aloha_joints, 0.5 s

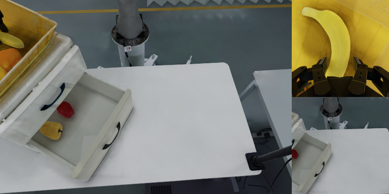R joints -28 6 -23 -101 3 106 -2, 377 -455 376, 0 0 -100, -100 10 0, 54. Camera 931 7 862, -47 5 -88, 9 100 1
[-0.492, 0.101, -0.408, -1.755, 0.048, 1.846, -0.029, 0.63]

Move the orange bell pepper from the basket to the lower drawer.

[-0.493, 0.112, -0.409, -1.740, 0.048, 1.840, -0.028, 0.63]
